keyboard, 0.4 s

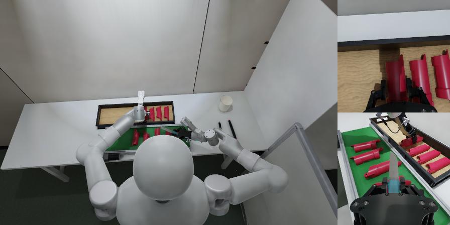R 46 1118 576, -78 49 38, 44 0 90, 23. L -166 1184 765, -1 83 56, 100 -4 7, 38. Camera 1237, 1 84 55, 100 -1 0

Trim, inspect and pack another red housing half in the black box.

R> x23 L> d1 f11 x38
